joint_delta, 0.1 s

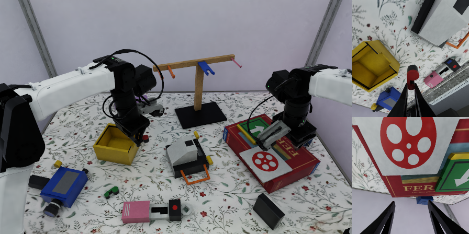R joints 17 100 83 -71 15 -96, 320 -343 130, 11 -24 -97, 92 40 1, 60. L joints -38 120 114 -82 5 7, 312 134 141, -2 -9 -100, -71 -70 8, 13. Camera -166 0 647, 76 2 -65, 1 -100 -1

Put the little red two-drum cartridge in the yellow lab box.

R501502498499501502499 L557527548467523441496
